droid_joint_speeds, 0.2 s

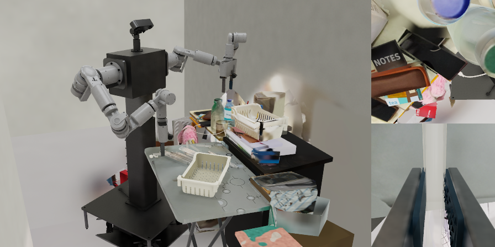R joints -40 79 39 -103 52 120 24, 321 -195 69, 0 0 -100, 68 -74 0, 11. L joints -157 -53 131 -101 103 -126 127, 357 434 285, -1 -1 -100, 3 -100 1, 94. Camera 1381 -1537 856, -53 78 -34, 83 56 0

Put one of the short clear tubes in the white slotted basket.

[0.04, 0.04, 0.41, 0.50, -0.36, -0.30, 0.47, 0.92, 0.00, 0.00, 0.00, 0.00, 0.00, 0.00, 0.00, 0.00]
